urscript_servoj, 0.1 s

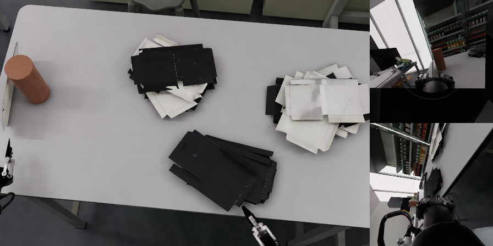R joints -109 36 25 117 111 -2 -17, 347 -178 37, 76 59 -26, -9 -30 -95, 25. L joints 110 -42 -41 -112 -31 -6 -24, 432 457 76, 96 19 -22, 12 -95 -30, 39. Camera 141 -54 1117, 36 5 -93, 14 -99 0
servoj([-1.9078, 0.6253, 0.4374, 2.0382, 1.9327, -0.0267, -0.3004]) # right
rq_move(182) # right
servoj([1.9186, -0.7367, -0.7199, -1.9610, -0.5417, -0.1061, -0.4211]) # left
rq_move(139) # left

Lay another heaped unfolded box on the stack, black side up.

servoj([-1.8250, 0.6512, 0.3854, 2.0213, 1.9237, -0.0363, -0.2645]) # right
rq_move(184) # right
rq_move(137) # left
